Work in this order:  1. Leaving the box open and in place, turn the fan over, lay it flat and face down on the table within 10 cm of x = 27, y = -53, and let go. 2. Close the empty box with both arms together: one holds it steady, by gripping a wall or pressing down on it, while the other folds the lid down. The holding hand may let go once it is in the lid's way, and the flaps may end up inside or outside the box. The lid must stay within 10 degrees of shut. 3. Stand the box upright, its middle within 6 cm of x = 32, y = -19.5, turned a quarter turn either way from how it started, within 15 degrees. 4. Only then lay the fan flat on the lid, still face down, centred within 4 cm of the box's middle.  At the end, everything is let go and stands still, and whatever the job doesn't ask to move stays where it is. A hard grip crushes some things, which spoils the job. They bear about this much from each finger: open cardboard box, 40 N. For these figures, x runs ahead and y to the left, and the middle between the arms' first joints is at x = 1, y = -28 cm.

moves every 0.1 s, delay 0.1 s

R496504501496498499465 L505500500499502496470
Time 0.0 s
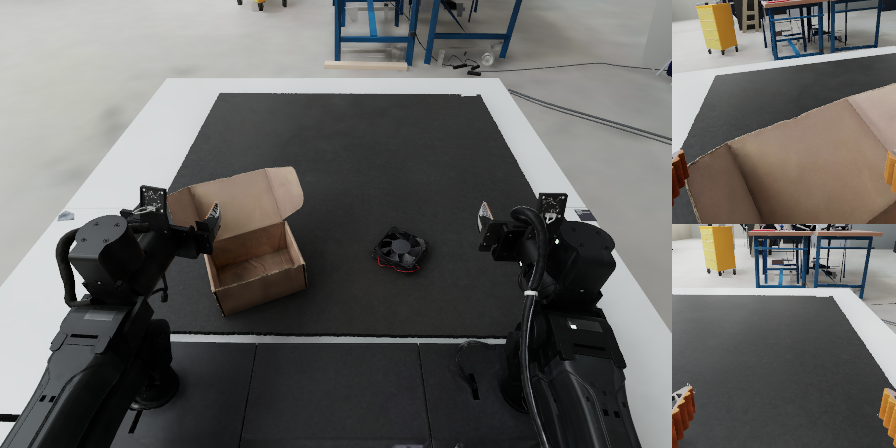C545 R575606363506507600600500494091 L435604369517503599598511483090

R491507503493496499465 L510500500497504493470
R480515507485491498481 L522499499494509484484
R470517509479487496500 L532497498491512477500
R464518511475485494500 L539491496489515470500
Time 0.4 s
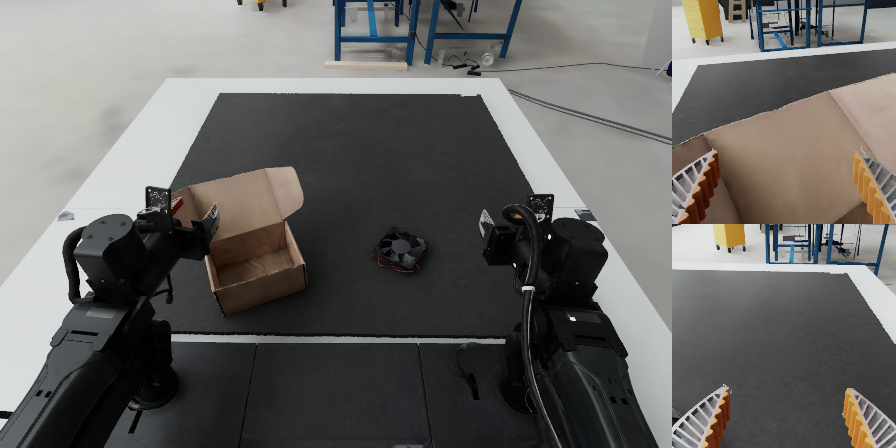C545 R569614365496524597600500504056 L442607369526509596596499474061

R462519512474485493500 L541485495489514466500
R461523514473486492500 L541481494488513464500
R460525515472486492500 L543481493486513463500
R458527517473487491500 L542479493485512462500
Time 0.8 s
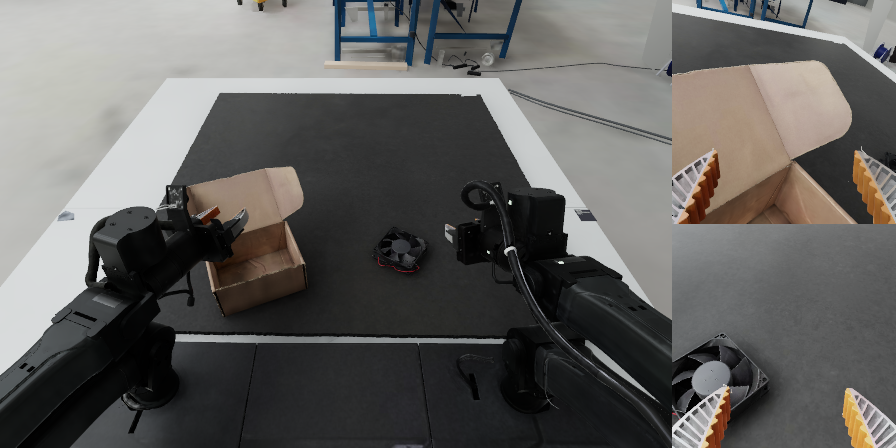C545 R554625369481558580597499524056 L457609366547516587585465461061

R457528518474488492500 L543477492484511462500
R462529517479490493500 L544475491483510462500
R468529516482493495500 L546473490482510462500
R480521512490497497500 L546470490481509462500
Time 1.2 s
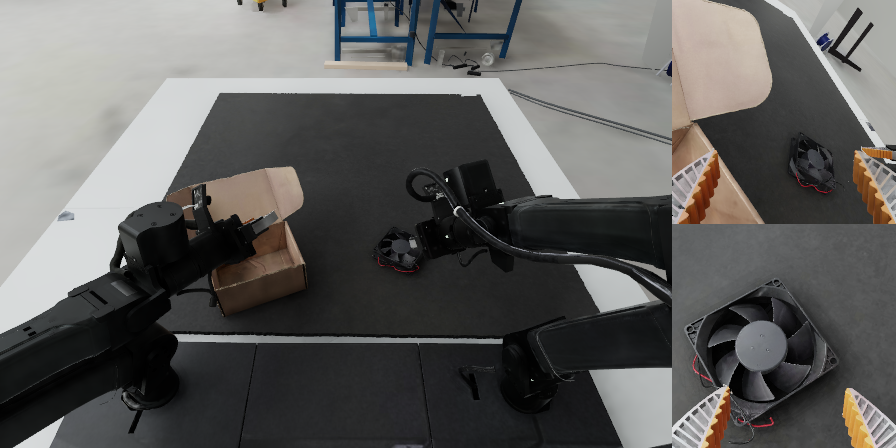C545 R541638373477580555592500538056 L472610361564519575564433463061

R488514510496499499500 L546469489480509462500
R494504507 L547467488479509461500
R496497509503501501500 L548465487479509461500
R496495507503501501500 L548464486479509462500
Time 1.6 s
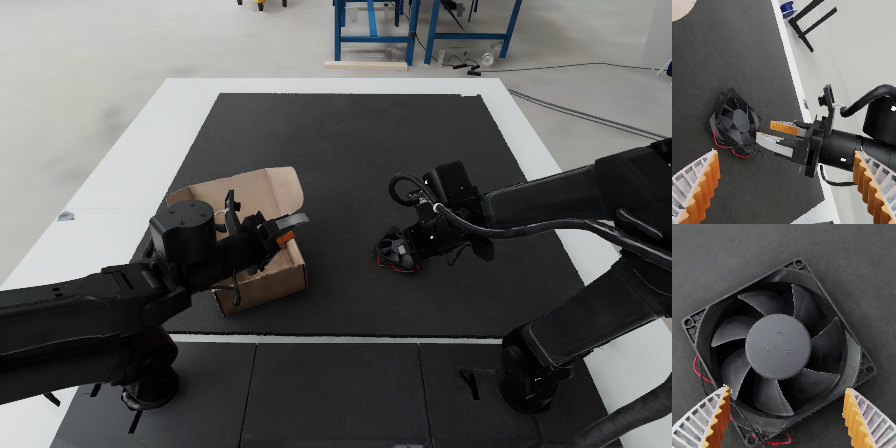C545 R539643375478584550592501540056 L487610355577519561538410479061

R497496505 L548461486479508463500
R497497505 L537460490484506467500
R498497504 L528461494488503472500
R498497504 L514464499495501479500
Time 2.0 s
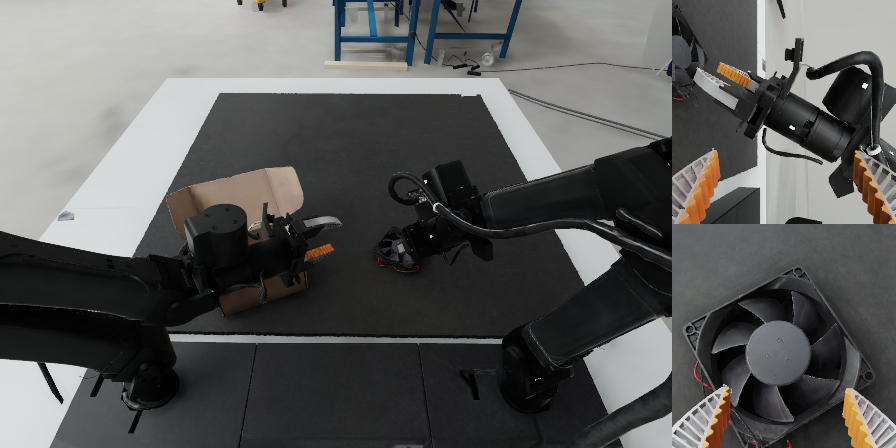C545 R539642375478583551592500539056 L500608350585513551516401499061

R498497504 L508469501498500485500
R499497503 L504476502501499489500
R499497503 L503481502501499492500
R499498502 L503484502502499494500
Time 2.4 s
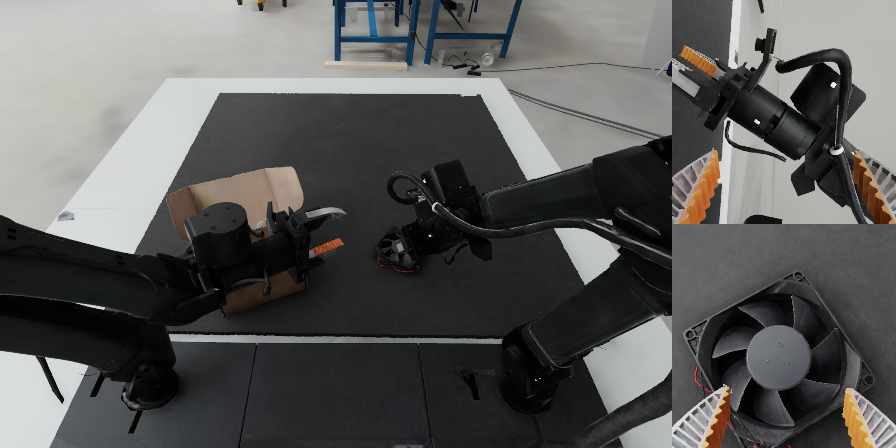C545 R538642376478583552592500539056 L502604350586507551507400503061

L502485501502500495500
L502487501502500496500
L501491500
L501495500
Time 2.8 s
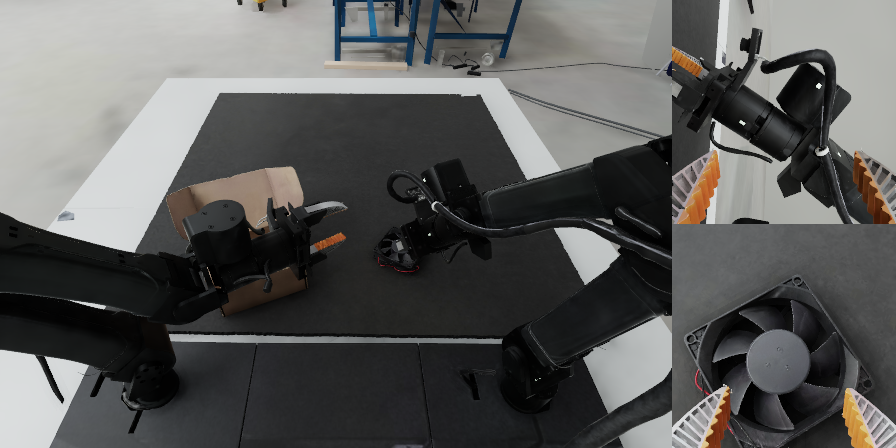C545 R538642376478582552592500539056 L503601350586503551503400501061

hold
hold
hold
hold
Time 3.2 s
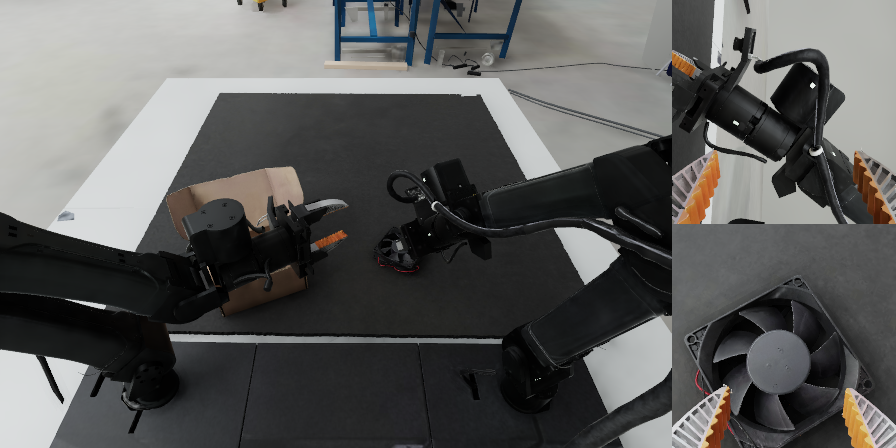C545 R538642376478582552592500539056 L503600350586502551502400501061

hold
R498503504
R495506507
R492510511
R491510512
R492508513
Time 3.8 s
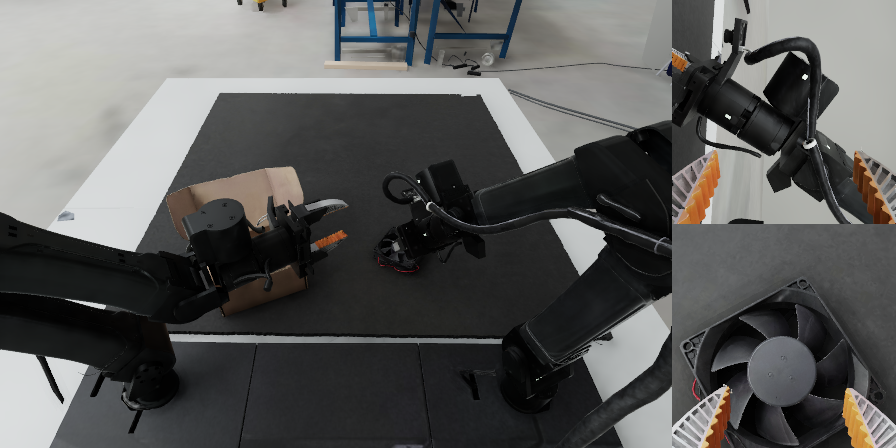C545 R536645378478584550592500540056 L503600350586502551502400501061

R493506512
R496502509
R497503505
R499505503
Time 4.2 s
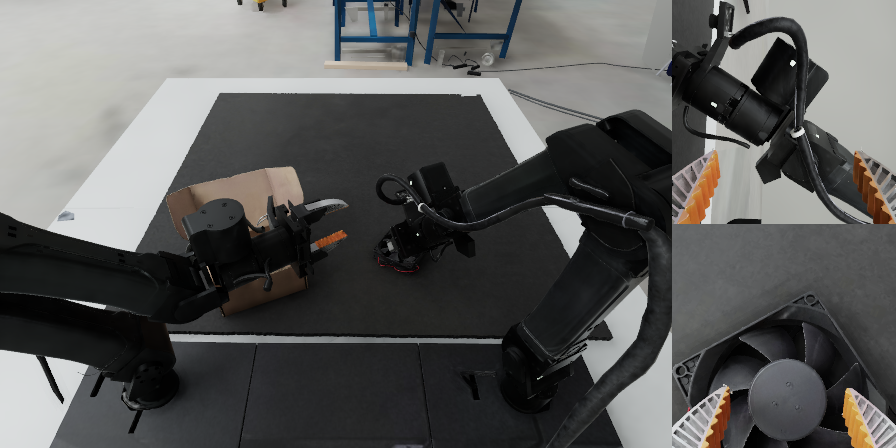C545 R535647381478583551592500539056 L503600350586502551502400501061

R500508501
R501508500
R501508498
R502509495
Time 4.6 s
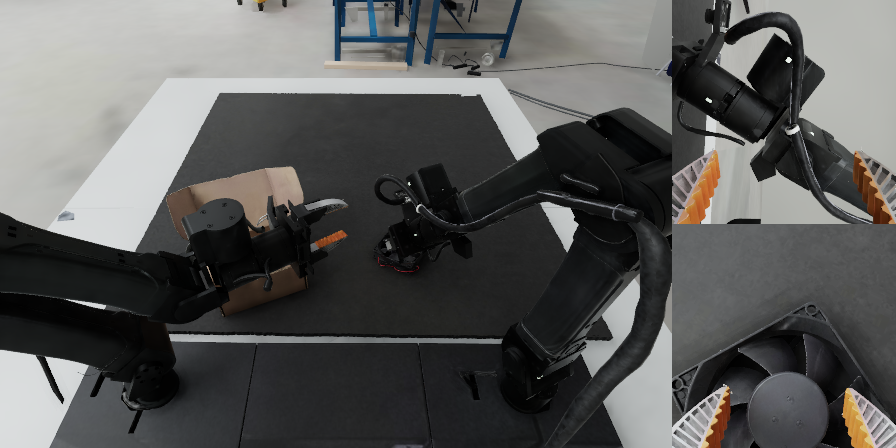C545 R534648382477582553592500539056 L503600350586502551502400501061

R503509494
R504509493
R504509492
R505509492497501499500
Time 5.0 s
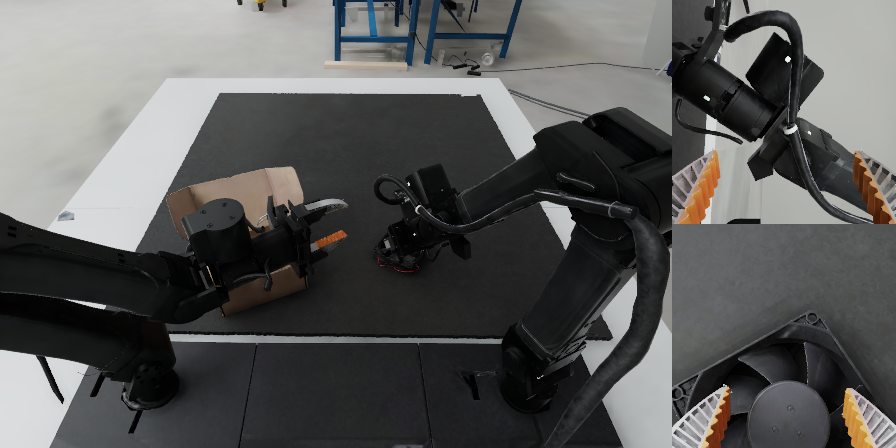C545 R533648383477581554592500539056 L503600350586502551502400501061

R505509491497501499500
R505509491497501499500
R504508492
R503505495
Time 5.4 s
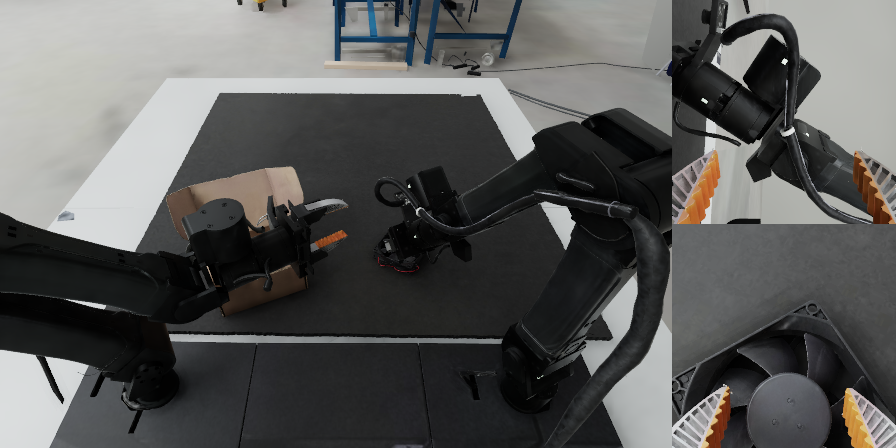C545 R534649382477582553592501539056 L503600350586502551502400501061

R503505495
R503505495
R503508495
R503510495
R503510495498500499460
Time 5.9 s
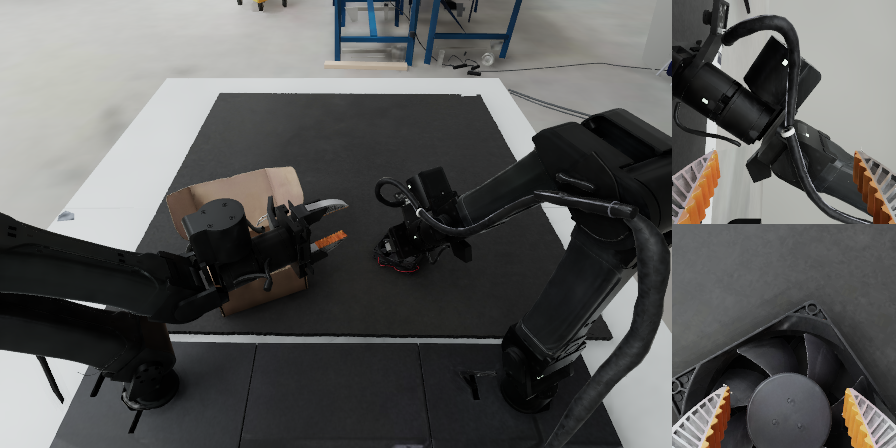C545 R534649382477581554592501539056 L503600350586502551502400501061

R503510495498500498460
R505511494497500498463
R505512492496500497484
R506512491495501497500
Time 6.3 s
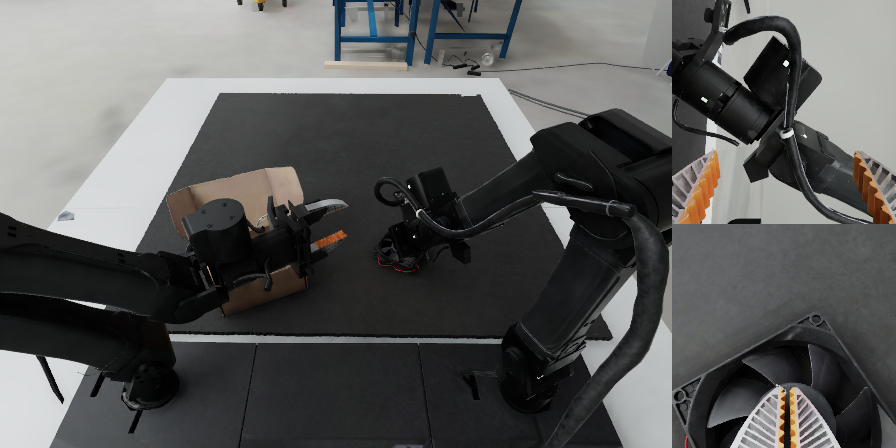C545 R533648383476580556592501539002 L503600350586502551502400501061

R507512491495501497500
R507512491495501497500
R507512491495501497500
R507505491495500497500
R507498491495500497500
R507481490494495497500
R507464488494491497500
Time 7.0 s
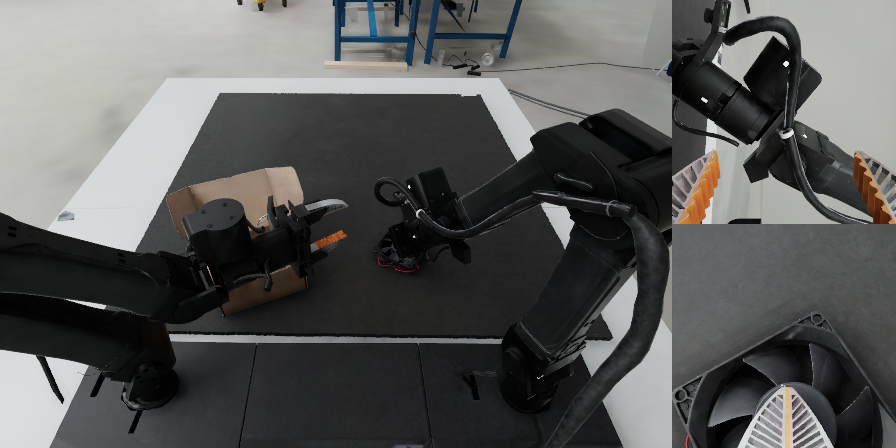C545 R534648382476581554592501539000 L503600350586502551502400501061

R504449489495482498500
R501442489496474499500
R499448483494466498500
R498455475492460496500
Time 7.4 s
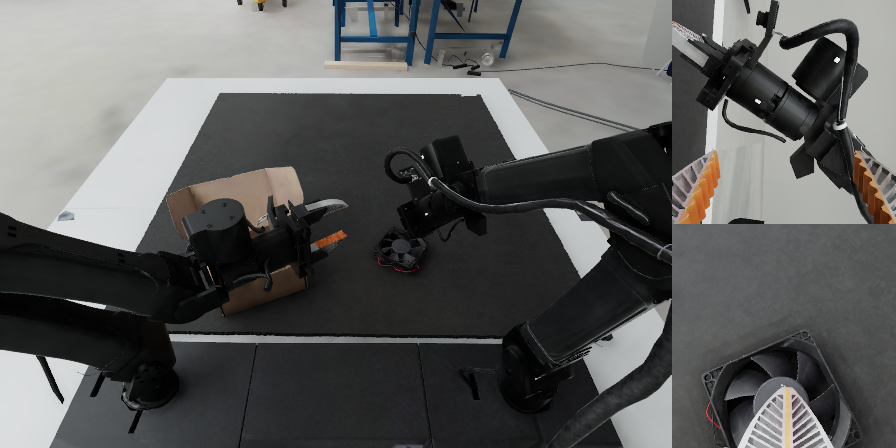C545 R535630383469581549584499554000 L503600350586502551502400501061

R496459470493455497500
R496459468494452498500
R495461467495451500500 L506505504
R494464466495451501500 L512509508
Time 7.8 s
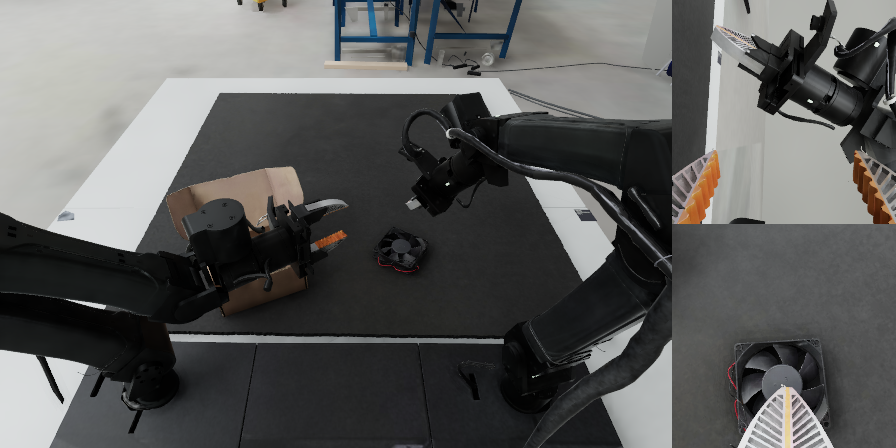C545 R536617380457584533557497582000 L503601350586502551502400501061

R494469465495452503500 L526518516
R494471465495454504500 L535520522
R495475468496462506500 L532512521503500496500
R495479471496470506500 L525497516505500492500
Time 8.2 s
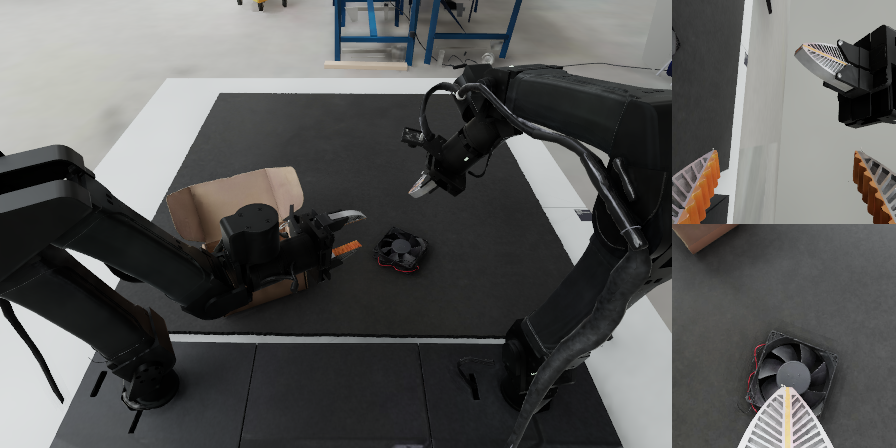C545 R535608377448585512519497598000 L513614356585512551511401506061

R496486474496480506500 L512485509506500491500
R497489480496488505500 L505488505504500493500
R497491485496493505500 L500493502502500496500
R497491489496496504500 L499497501
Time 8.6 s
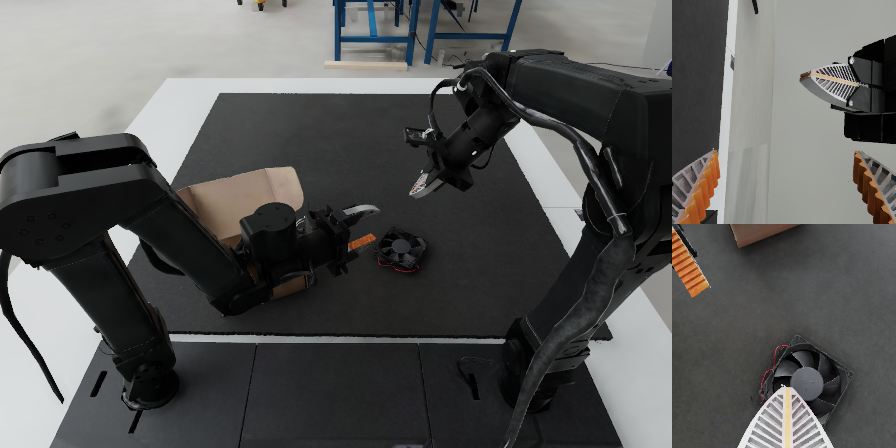C545 R534607373446584504504498600000 L516610358586504551504400502061

R498491491497498504500
R498491492497498504500 L499501502
R498493493497499504500 L499501501
R498495495498499503500 L499502501
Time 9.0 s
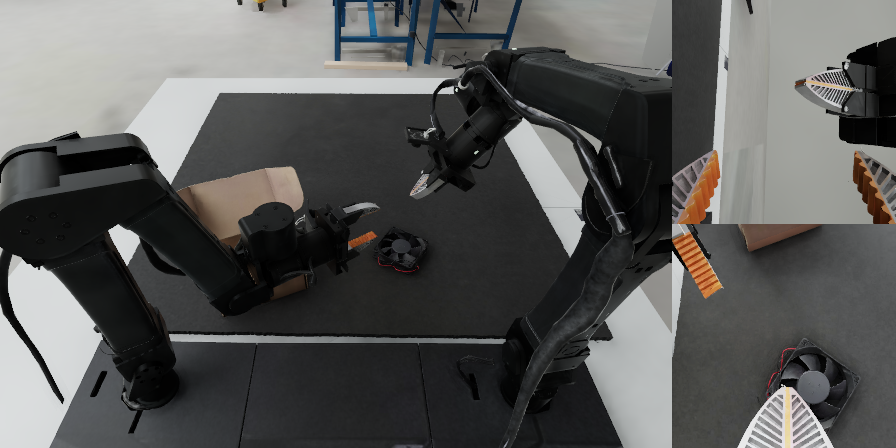C545 R534605371444583501502499600000 L516610358586503551503400501061

R499498497
L499502500
L499502500
L499502500
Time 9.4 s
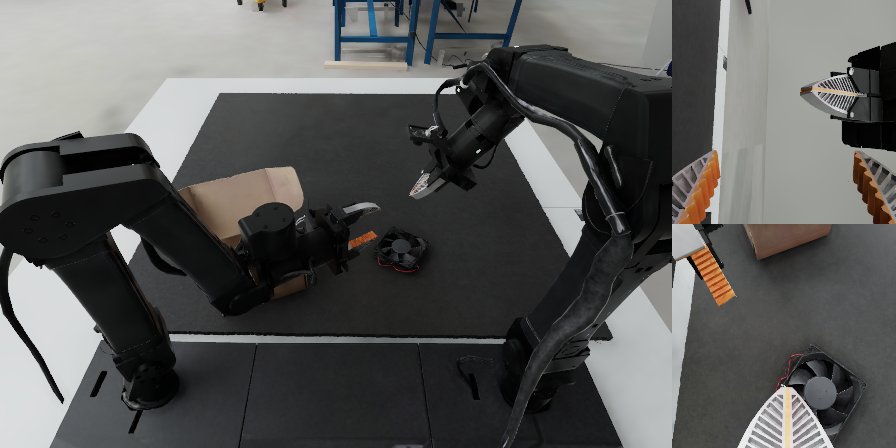C545 R534605370442582500501501600000 L516610358586502551502400501061

L499502500
L500502500
L500502500
L500502500
L500502500
hold
L500502499
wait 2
R500503502500504499540
R500506502500507498540
R501514503499516497540
R503522502498523496516
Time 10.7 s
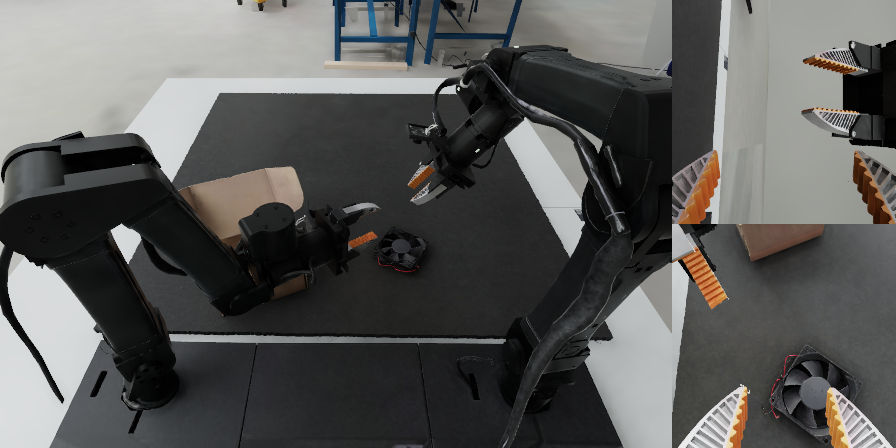C545 R534605372442582502505501600043 L516610358586503551502400501061

R504527503499531495508
R503527508501535495500
R502529512503538496500
R503530516504540497500
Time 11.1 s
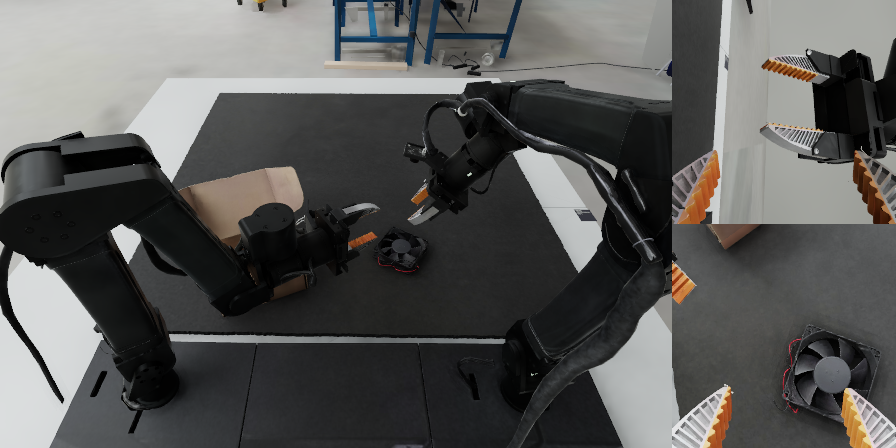C545 R535615369448585512531506595055 L516610358586503551503400501061

R504531518505542499500
R505530520506543500500
R505529521508542501500
R505528523509542502500
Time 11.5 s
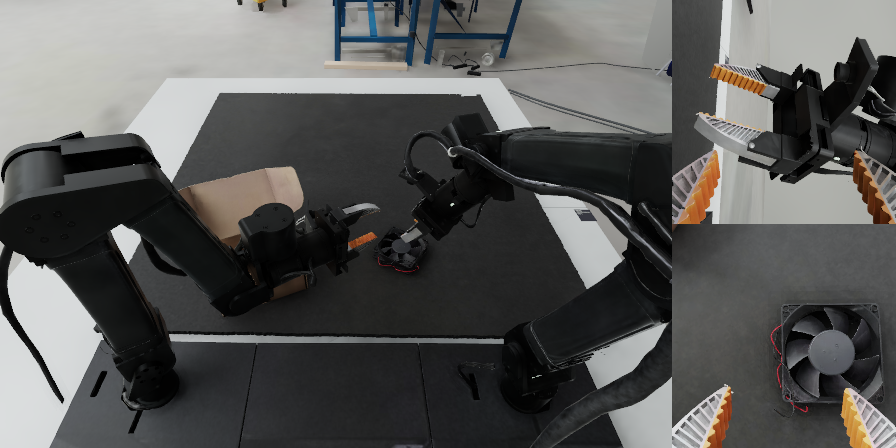C545 R535629370460587529566506575055 L516610358586503551503400501061

R505527523510539502500
R505525523511537502500
R504519521511529501500
R504514518510523501500
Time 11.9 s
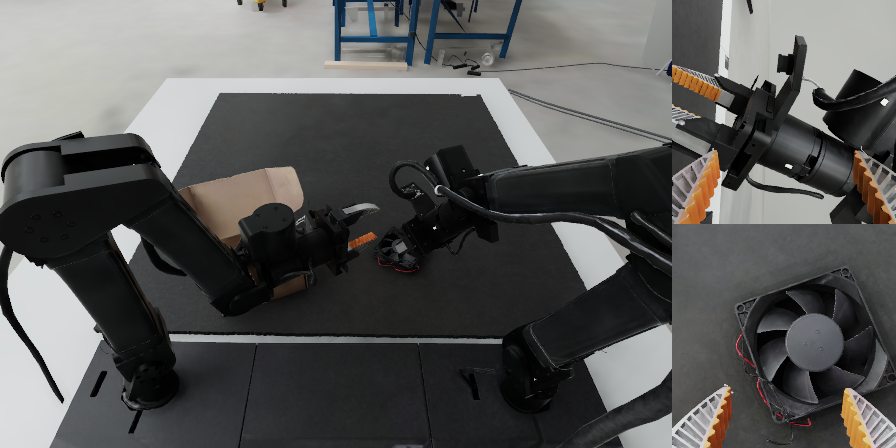C545 R536640372472587542586503550055 L516610358586503551503400501061

R504504516509516501500
R503499513508511501500
R502497509507507500500
R502499505505504499500
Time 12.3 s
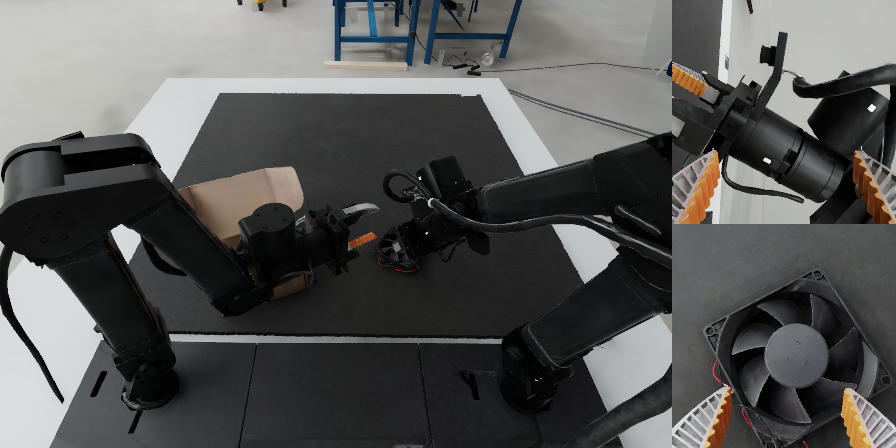C545 R536641375476584549592502540055 L516610358586503551503400501061

R502501502504503499500
R502501502503502499500
R501501501503502499500
R500499502
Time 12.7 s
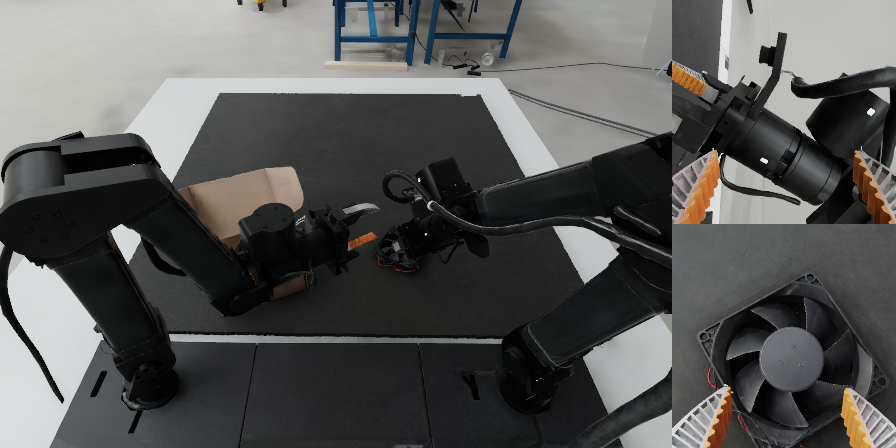C545 R537642375478583551592501538055 L516610358586503551503400501061

hold
R501498501
hold
hold
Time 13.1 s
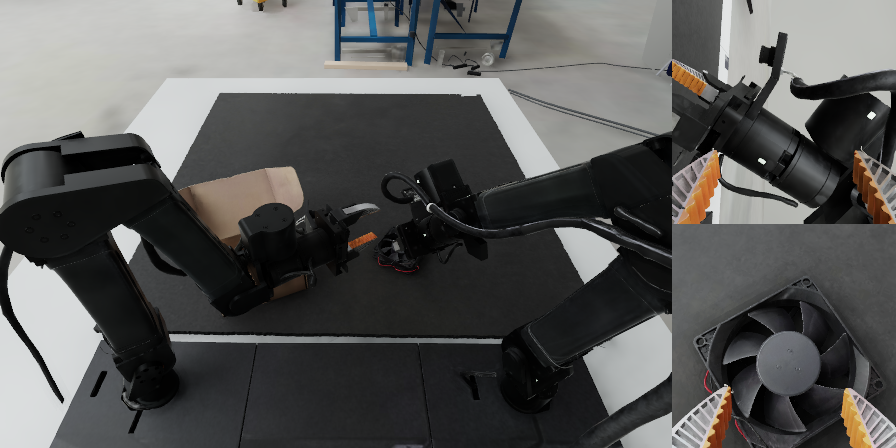C545 R537642376479583552593500538055 L516610358586503551503400501061

hold
R498502504
R497505509
R495509513
R494511516
R493506518
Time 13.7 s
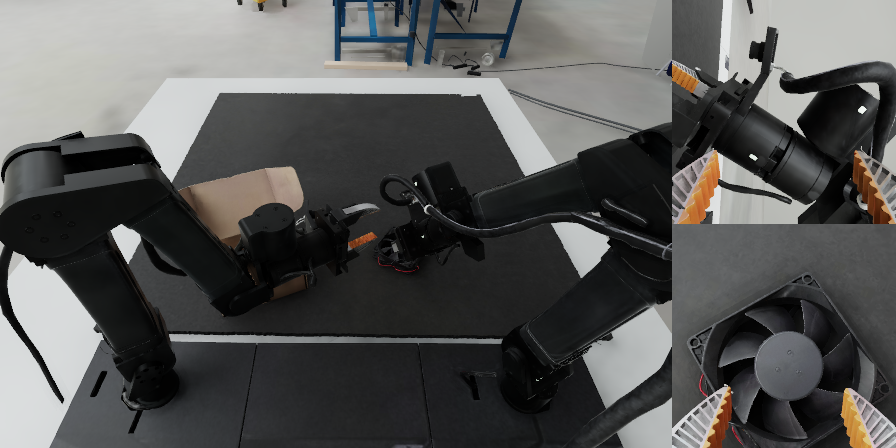C545 R536646376480584550593500538055 L516610358586503551503400501061

R492500520503499502500
R493499517503499502500
R495502512
R496503509
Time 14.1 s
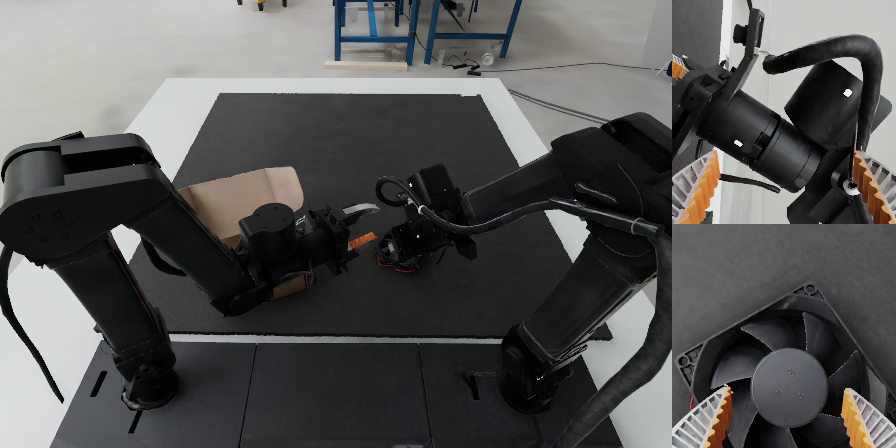C545 R535647379479583551593500538055 L516610358586503551503400501061

R497504507
R498505504
R499505503
R500506501
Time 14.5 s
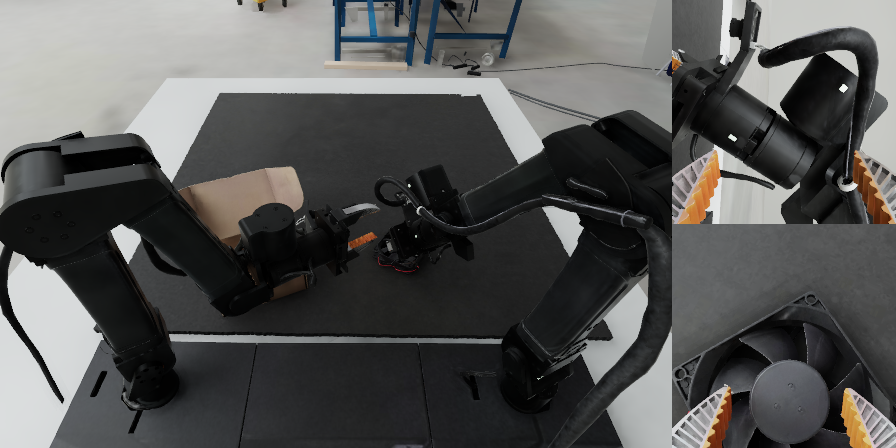C545 R534648381479582553593500538055 L516610358586503551503400501061

R500507499
R501507498
R501506499
R501506499
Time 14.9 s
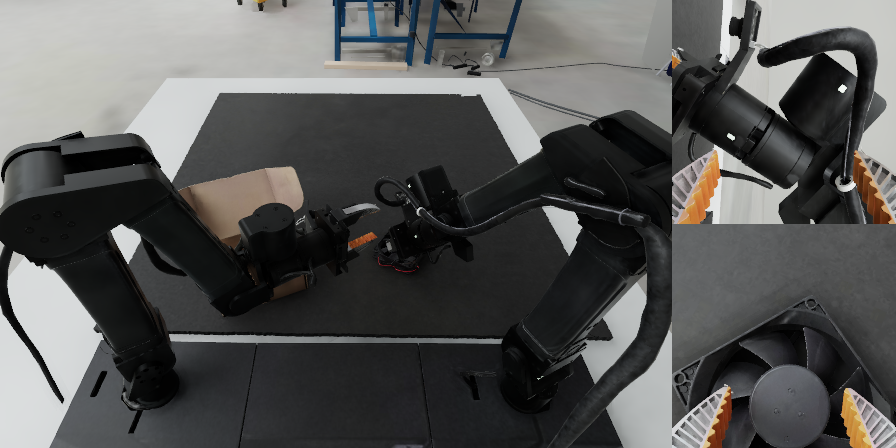C545 R534648381478582553593500538055 L516610358586503551503400501061

R501506499
R501505499
R500502499
hold
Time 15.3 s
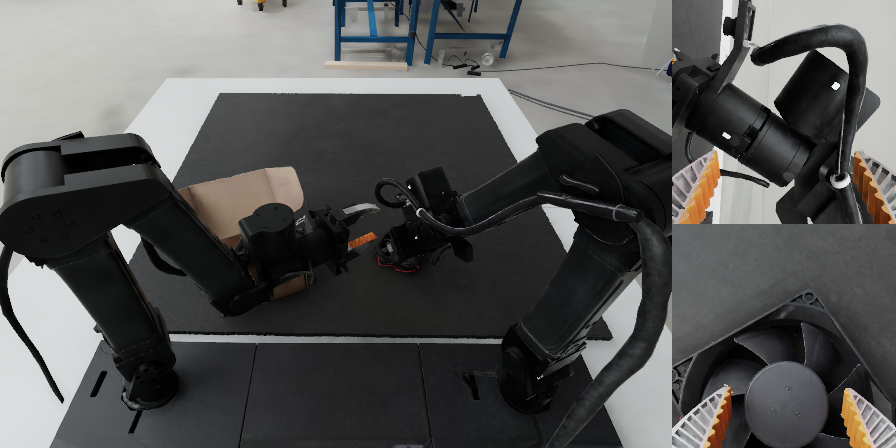C545 R535649381479583552593500538055 L516610358586503551503400501061

hold
hold
hold
hold
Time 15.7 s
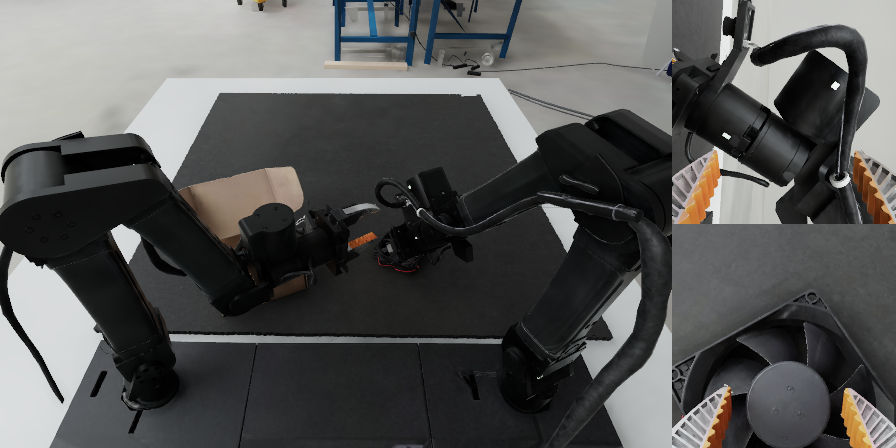C545 R535649381478583552592500539055 L516610358586503551503400501061

R500501500
R500502500
R500502500500500500460
R500501500500500500460
R500501500500500500460
R500501500500500500460
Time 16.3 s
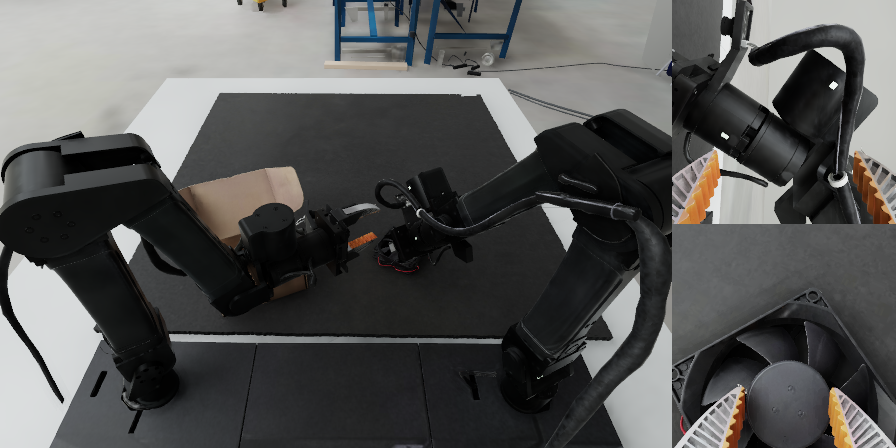C545 R535649381478583552592500539042 L516610358586503551503400501061

R500500500500500500460
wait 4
R500493500
R500486500
R501470498499494500490
R502454498499489500490
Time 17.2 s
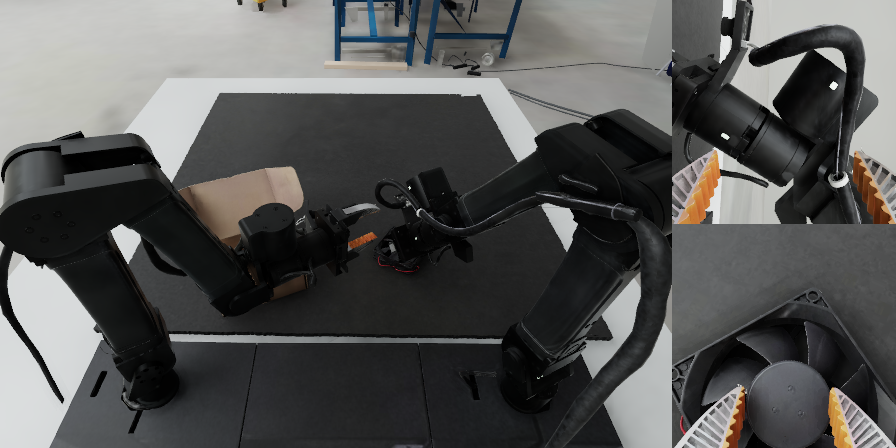C545 R535649380478584550592500539042 L516610358586503551503400501061

R501441498500480500490
R498437496500473500490
R497444487498466499490
R496451480496461498490
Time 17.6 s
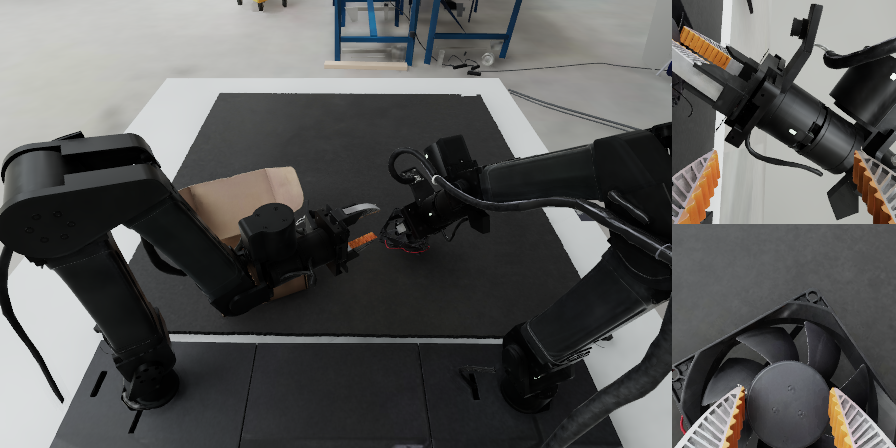C545 R537631382469583547583500556042 L516610358586503551503400501061

R495456475496457498490
R494456473497454499490
R493458472497453501490
R492462470497452502490
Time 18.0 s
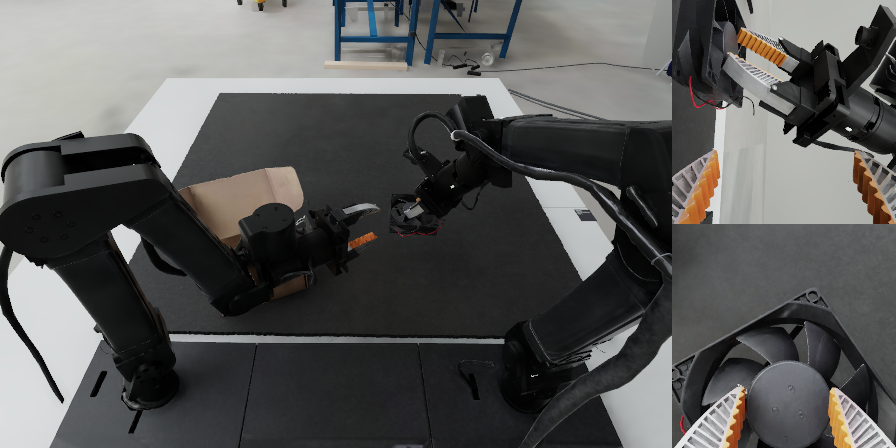C545 R537618380456584532556498583042 L516610358586503551503400501061

R492467469497453503490
R492469467497455504490
R493473469497463505490
R494477472497471505490
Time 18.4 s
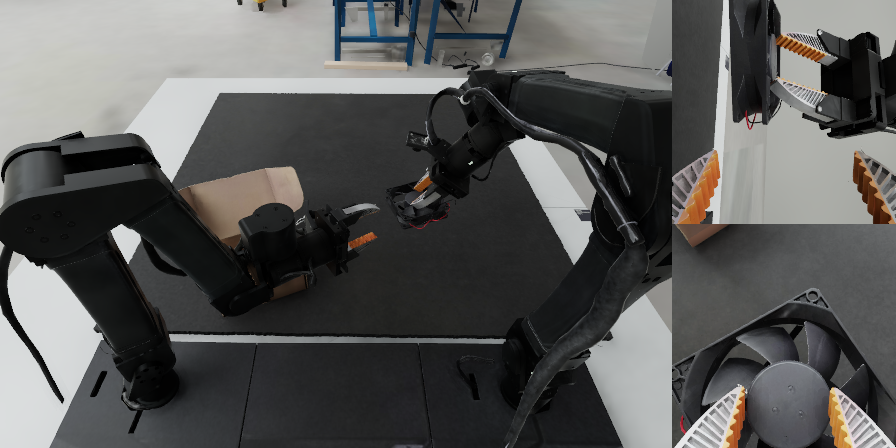C545 R537610376447584512518497598042 L516610358586503551503400501061

R494483476496481505490
R495487481496489504490
R495489485496494504490
R496489488497497503490
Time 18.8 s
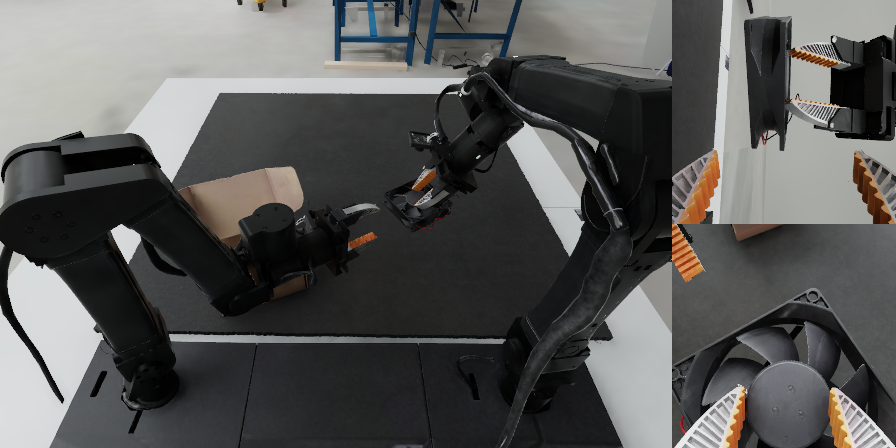C545 R536609373445584503503498600042 L516610358586503551503400501061

R496489490497498503490
R496489491497499503490
R496490493497499503490
R497493494498500502490
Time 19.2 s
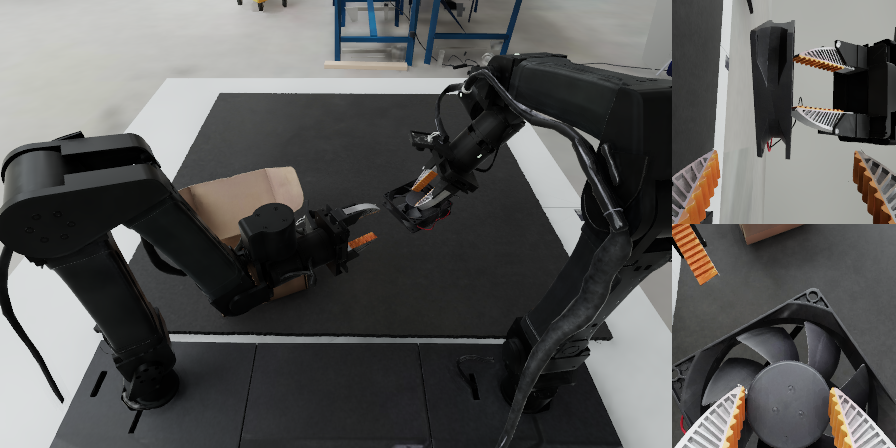C545 R536607372444583501502499600042 L516610358586503551503400501061

R498496496
R499498497
hold
hold
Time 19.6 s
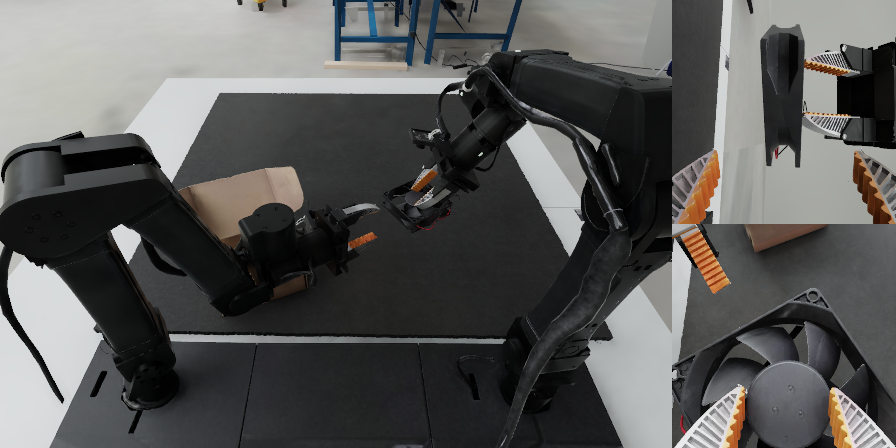C545 R535607371443582500501501600042 L516610358586503551503400501061

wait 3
L505500504
L511500508
L523500516
L533499523
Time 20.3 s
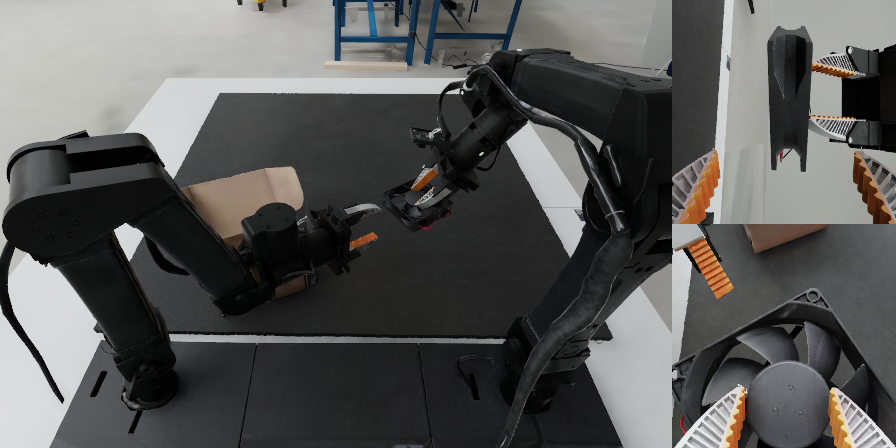C545 R535606371443582500502501600042 L519611360586503551503400502061

L531499522
L524500518
L512501510
L506501506
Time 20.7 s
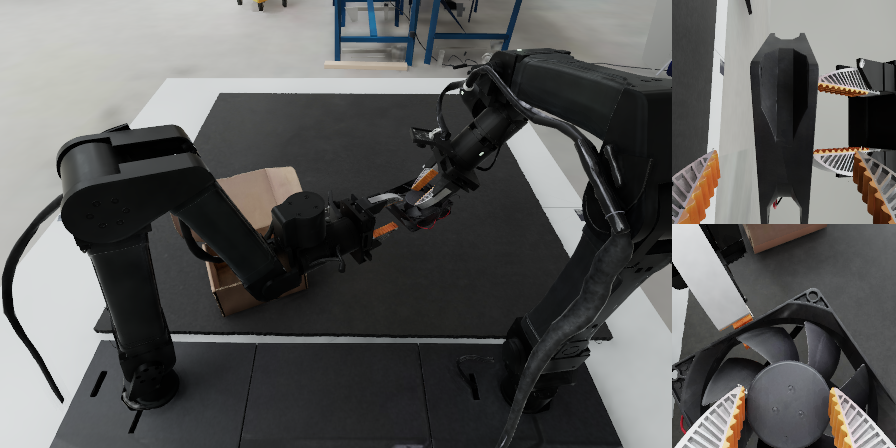C545 R535606371443582500502501600042 L527610365586503551502400501061

L503502504500500500460
L503501503500500500460
L503500503500500500460
L502501503500500500476
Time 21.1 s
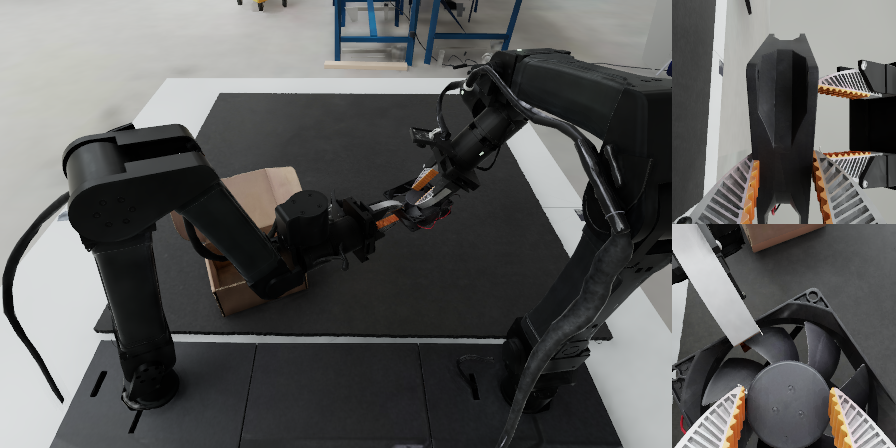C545 R536606371443582501502500600042 L528610365586502551502400501024

L501501502500500500477
L501501502500500500477
R499500499500499500514
R499500499499499501513
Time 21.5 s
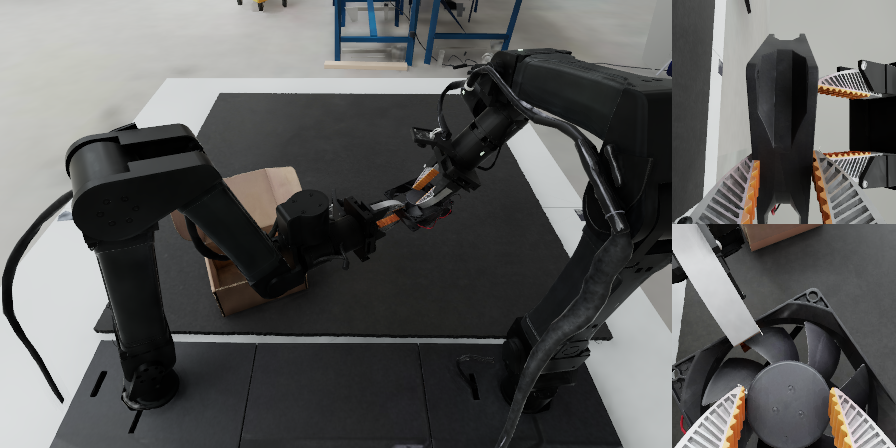C545 R536606371443582501503500600042 L528610365586502551502400501024

R499500499499499501512
L500495500
L500490500502500497490
L500489500502500497490
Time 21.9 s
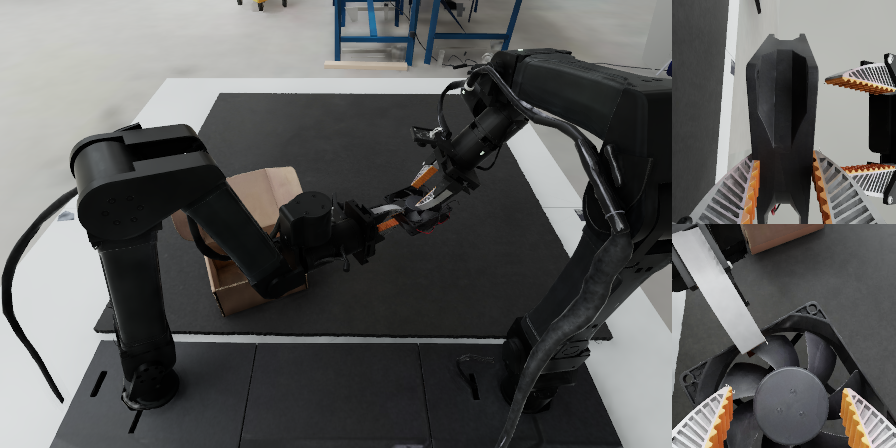C545 R536606371442582501502500600053 L528613366586506551506400503024

R500498499 L500492500502500497490
R500494500 L500494500502500497490
R500486500 L500498500503500498490
R500481500500500499500 L500504500505500500490
R500484499500498493506 L500507500519500509490
